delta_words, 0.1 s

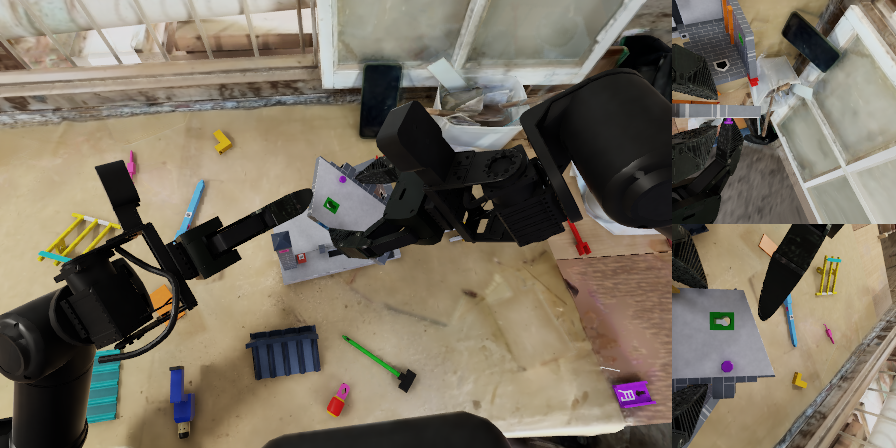R 6 480 240, -66 68 32, 42 -1 91, 84. L -43 445 233, 76 25 60, 47 -85 -23, 26. Camera 718, 0 91 40, 100 0 0

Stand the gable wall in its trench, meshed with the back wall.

R left 2 up 2 tipaway 0 close 15 L right 0 close 1
